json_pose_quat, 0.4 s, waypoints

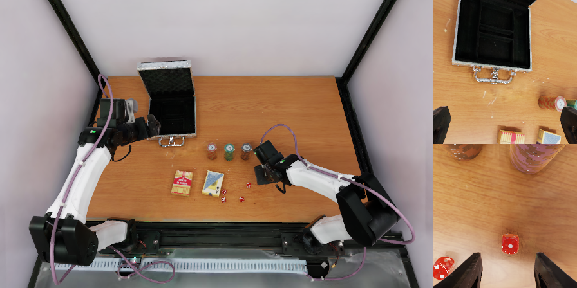R 241 -165 43, 36 7 -93, 20 -98 0, 41. L 324 248 222, 62 -24 -75, 9 -92 37, 89. Camera -172 -6 965, 51 2 -86, 1 -100 -2
{"right": {"position": [0.241, -0.165, 0.043], "rotation": [0.018, -0.977, -0.099, -0.187], "gripper": 0.041}, "left": {"position": [0.324, 0.248, 0.222], "rotation": [0.166, 0.929, 0.103, 0.315], "gripper": 0.089}}

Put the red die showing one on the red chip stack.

{"right": {"position": [0.250, -0.165, 0.023], "rotation": [0.012, -0.979, -0.071, -0.191], "gripper": 0.040}}
